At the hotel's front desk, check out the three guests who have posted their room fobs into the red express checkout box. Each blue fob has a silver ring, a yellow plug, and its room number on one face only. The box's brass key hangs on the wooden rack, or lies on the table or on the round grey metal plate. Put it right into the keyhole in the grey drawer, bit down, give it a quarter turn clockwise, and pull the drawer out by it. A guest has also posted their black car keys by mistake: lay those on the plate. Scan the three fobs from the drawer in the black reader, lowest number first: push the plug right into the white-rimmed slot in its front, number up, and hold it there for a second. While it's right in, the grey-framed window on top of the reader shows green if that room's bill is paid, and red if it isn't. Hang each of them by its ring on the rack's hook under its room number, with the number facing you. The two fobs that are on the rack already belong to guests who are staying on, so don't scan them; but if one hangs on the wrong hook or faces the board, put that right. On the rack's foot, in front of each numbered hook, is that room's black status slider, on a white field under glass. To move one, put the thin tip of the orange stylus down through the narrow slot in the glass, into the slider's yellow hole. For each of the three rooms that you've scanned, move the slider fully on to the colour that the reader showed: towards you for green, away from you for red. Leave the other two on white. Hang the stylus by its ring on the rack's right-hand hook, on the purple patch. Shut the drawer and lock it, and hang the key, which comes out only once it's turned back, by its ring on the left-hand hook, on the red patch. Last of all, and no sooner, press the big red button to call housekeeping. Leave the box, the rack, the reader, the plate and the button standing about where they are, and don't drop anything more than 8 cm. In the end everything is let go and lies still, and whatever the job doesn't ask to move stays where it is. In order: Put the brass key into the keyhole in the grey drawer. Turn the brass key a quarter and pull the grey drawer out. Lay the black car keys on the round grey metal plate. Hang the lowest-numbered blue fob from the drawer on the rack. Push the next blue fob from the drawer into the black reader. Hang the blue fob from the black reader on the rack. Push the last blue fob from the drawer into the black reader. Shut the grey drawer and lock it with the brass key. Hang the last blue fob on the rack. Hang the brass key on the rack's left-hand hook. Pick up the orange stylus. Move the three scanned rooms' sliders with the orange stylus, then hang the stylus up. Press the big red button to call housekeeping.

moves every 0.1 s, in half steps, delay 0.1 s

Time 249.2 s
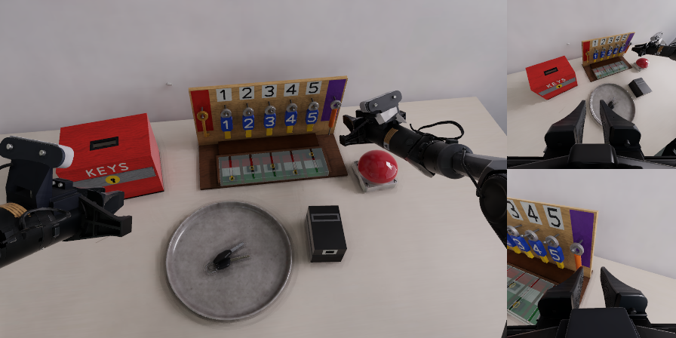C552 R567643401470541586593493536029 L453601316527566570596491472024

R635484478453574473500
R583494434437556489500
R538500401426540498500
R482504380422516512500
R445504370423500520500
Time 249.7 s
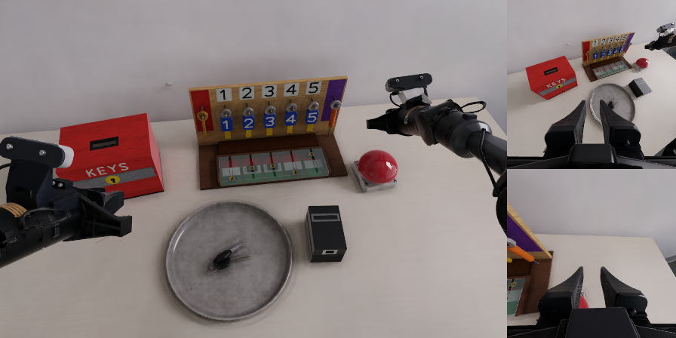C552 R585642389506576565600491501029 L453601316527566570596491472024

R442498397444490518500
R453492427462488514500
R474490459481492506500
R488490481492494501500
R495488491
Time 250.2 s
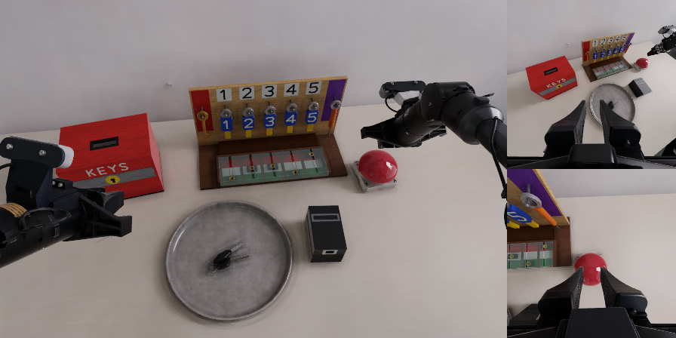C552 R577643376496590543600502505029 L453601316527566570596491472024

R496488496
R496488496
R497490494
R498490496
R498492498
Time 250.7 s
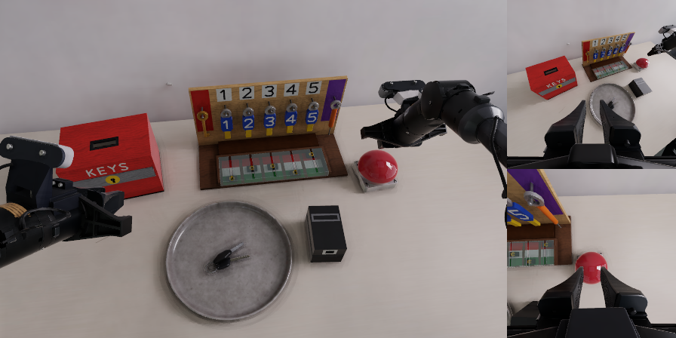C552 R576642375496590542600502507029 L453601316527566570596491472024

hold
hold
hold
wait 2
R502512502500500500471
R502522502500500500471
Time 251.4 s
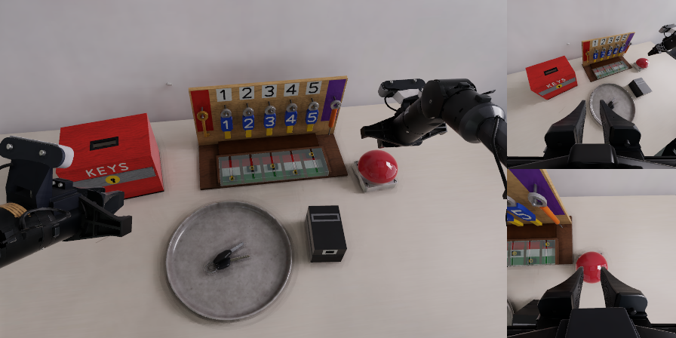C552 R576641375496591542600502507015 L453601316527566570596491472024

R504542504500500500486
R505564507
R505570507
R504572504
R504570500
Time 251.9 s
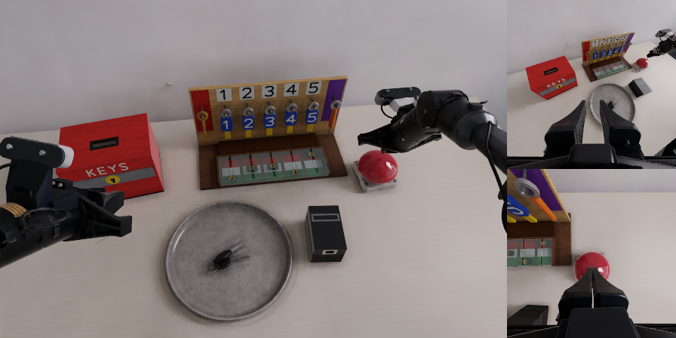C552 R576649376495590543600501508000 L453601316527566570596491472024

R504568498
R503570494
R503576490
R504594480492502499500
R505608470486502501500
